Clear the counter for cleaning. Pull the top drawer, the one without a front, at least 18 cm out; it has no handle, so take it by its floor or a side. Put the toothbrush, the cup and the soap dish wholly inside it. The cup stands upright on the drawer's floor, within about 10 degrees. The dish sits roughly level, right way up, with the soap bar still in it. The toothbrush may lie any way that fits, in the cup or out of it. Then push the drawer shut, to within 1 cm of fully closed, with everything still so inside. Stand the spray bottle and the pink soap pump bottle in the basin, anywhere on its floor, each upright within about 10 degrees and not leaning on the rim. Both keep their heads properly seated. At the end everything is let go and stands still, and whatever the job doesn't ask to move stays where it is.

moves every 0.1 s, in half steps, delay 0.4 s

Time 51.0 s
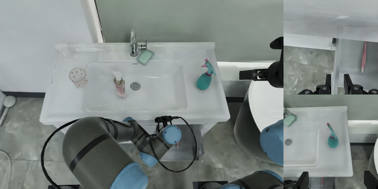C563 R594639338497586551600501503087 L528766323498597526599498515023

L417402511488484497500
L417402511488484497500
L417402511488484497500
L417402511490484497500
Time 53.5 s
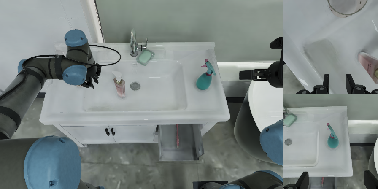C563 R594639338497586551600501503087 L435712374500600500547500588030

L500502500
hold
hold
R498502504
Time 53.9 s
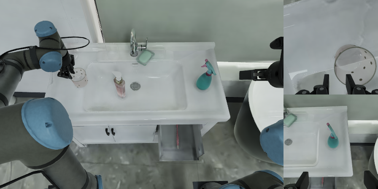C563 R594639338497586551600501503087 L408717386500600500523500597030

R497510516502500500500
R492520537504502498500
R490534555506504498500
R484546569506506498500
R481558577508506497500
R478568586510506495500
R478576588512506495500
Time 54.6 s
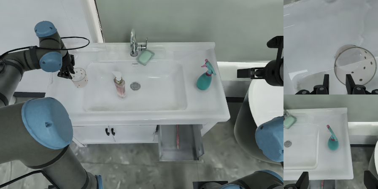C563 R593641342498585553600501502087 L408717386500600500523500597030

R478586588512506495500
R477592582514508497500
R479598576514508497500
R480600565514510497500
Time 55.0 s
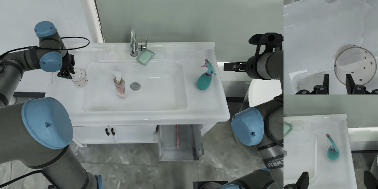C563 R589653359502581558600498498087 L408717386500600500523500597030

R484602555514510497500
R487600543516510497500
R494596532516508499500
R497592520516508499500
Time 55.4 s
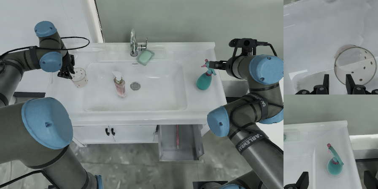C563 R586668372507576564600497493087 L408717386500600500523500597030

R501584510514510499500
R504576502514510499500
R508566495512508499500
R511558489512506501500
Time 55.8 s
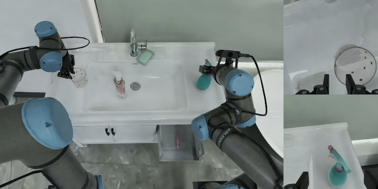C563 R584688380512568572599497486087 L408717386500600500523500597030

R511548485510506501500
R511538485510506501500
R509528485508504499500
R507520490506504500500
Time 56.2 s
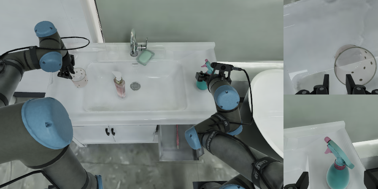C563 R585701380516562577598498481087 L408717386500600500523500597030

R505512492
R502506498
hold
hold
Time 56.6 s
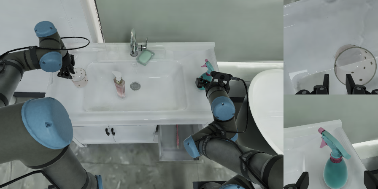C563 R587706377518558579598500478087 L408717386500600500523500597030

hold
hold
R503506510
R505512520
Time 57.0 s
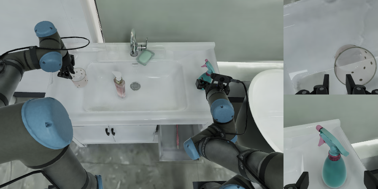C563 R587707377519558580597500477087 L408717386500600500523500597030

R506518526
R506518526
R506518526
R508518526
R508518526
R508518526
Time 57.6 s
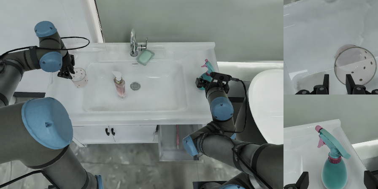C563 R588710381519557580597500477087 L408717386500600500523500597030

R508518526500500500494
R506518526500500500494
R506518526500500500491
R506518526
